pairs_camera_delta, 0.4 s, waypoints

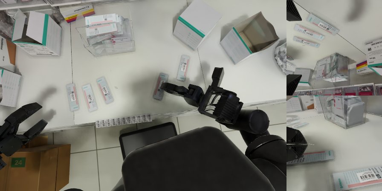R 89 -37 659, -74 -28 60, 48 40 78, 0. L -338 53 542, 46 -59 66, 30 -60 -74, 103. Camera 695, 0 -19 -98

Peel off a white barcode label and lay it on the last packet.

R: position x=+0 y=+5 z=+18 rotation rx=-0.1 ry=+0.1 rz=+0.0 | L: position x=+0 y=+0 z=+0
